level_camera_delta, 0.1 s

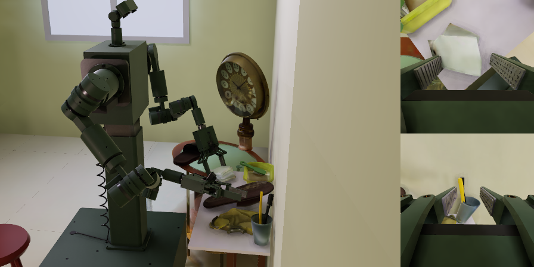R 141 741 1401, 89 5 -46, -43 -26 -86, 48. L 79 861 1829, 33 89 -32, -74 3 -67, 84. Camera 908, 0 34 94, 100 0 0

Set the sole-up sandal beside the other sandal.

R500500500500500500501 L499495500500500500501
